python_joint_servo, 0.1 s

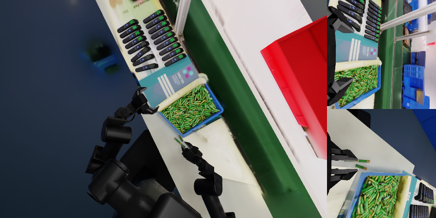R joints -8 -36 55 -128 16 52 47, 262 11 69, 8 59 -80, 100 0 9, 22. L joints 23 9 24 -152 -14 69 -51, 359 330 237, 79 -21 -57, -27 -96 -2, 107. Camera 305 219 1215, 4 3 -100, 64 -77 0
right.servo_j([-0.134, -0.625, 0.952, -2.228, 0.277, 0.905, 0.822])
right.gripper.move(0.022)
left.servo_j([0.401, 0.164, 0.423, -2.659, -0.245, 1.209, -0.886])
left.gripper.move(0.107)

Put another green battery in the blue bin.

right.servo_j([-0.111, -0.651, 0.950, -2.239, 0.282, 0.884, 0.802])
